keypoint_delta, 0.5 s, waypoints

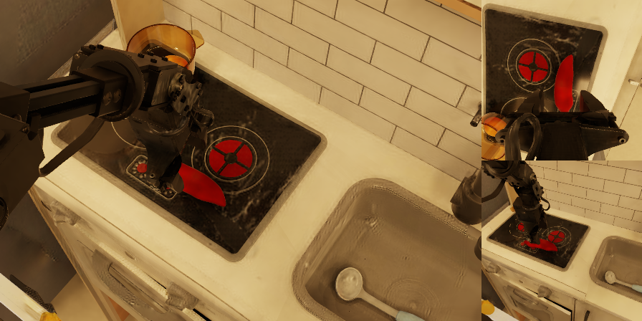R -61 555 335, 5 99 12, -40 13 -91, 45. Camera 689, 0 86 52, 100 0 0

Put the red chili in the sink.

R498540504501500503497500495
